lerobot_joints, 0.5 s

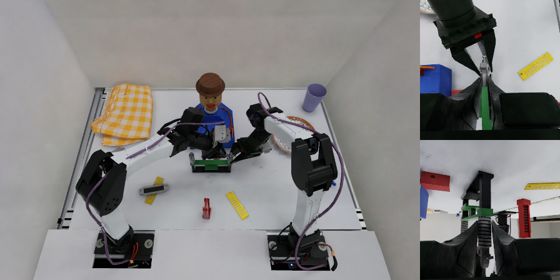R joints 19 113 84 -63 -30 81, 299 -83 87, -20 47 -86, -90 -44 -3, 20. L joints -37 101 71 -12 45 34, 294 -49 143, -1 -88 -48, -100 1 -1, 12. Camera -139 -17 935, 53 2 -85, 1 -100 -2
{"right_j1.pos": 18.7, "right_j2.pos": 112.6, "right_j3.pos": 84.1, "right_j4.pos": -63.2, "right_j5.pos": -29.6, "right_j6.pos": 81.2, "right_grip.pos": 21, "left_j1.pos": -37.2, "left_j2.pos": 100.6, "left_j3.pos": 70.7, "left_j4.pos": -12.0, "left_j5.pos": 45.0, "left_j6.pos": 33.6, "left_grip.pos": 12}

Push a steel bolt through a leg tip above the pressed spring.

{"right_j1.pos": 18.1, "right_j2.pos": 107.8, "right_j3.pos": 73.1, "right_j4.pos": -52.2, "right_j5.pos": -26.9, "right_j6.pos": 96.1, "right_grip.pos": 0, "left_j1.pos": -37.1, "left_j2.pos": 100.6, "left_j3.pos": 70.4, "left_j4.pos": -10.8, "left_j5.pos": 45.1, "left_j6.pos": 33.7, "left_grip.pos": 0}
